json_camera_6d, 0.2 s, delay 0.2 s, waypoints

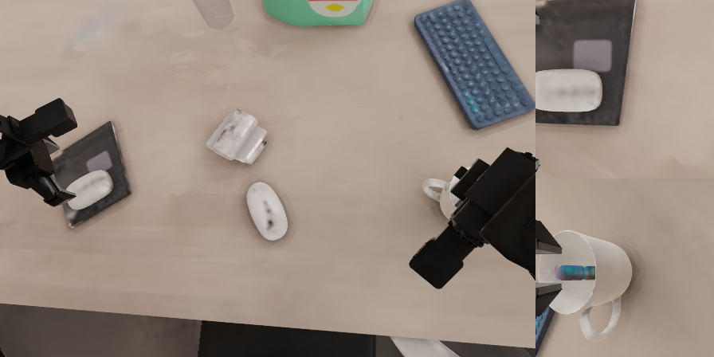R 327 16 557, 46 -3 89, -71 -61 35, 29. L -396 -4 736, 20 28 94, 46 82 -34, 107. Camera 717, -20 -27 -94
{"right": {"position": [0.327, 0.016, 0.557], "rotation": [-0.530, 0.792, 0.301, -0.714, -0.609, 0.346], "gripper": 0.029}, "left": {"position": [-0.396, -0.004, 0.736], "rotation": [0.863, -0.503, -0.034, 0.464, 0.819, -0.337], "gripper": 0.107}}

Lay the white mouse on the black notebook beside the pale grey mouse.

{"right": {"position": [0.319, 0.003, 0.526], "rotation": [-0.537, 0.789, 0.298, -0.716, -0.613, 0.334], "gripper": 0.069}, "left": {"position": [-0.396, -0.005, 0.736], "rotation": [0.867, -0.497, -0.032, 0.459, 0.822, -0.339], "gripper": 0.107}}
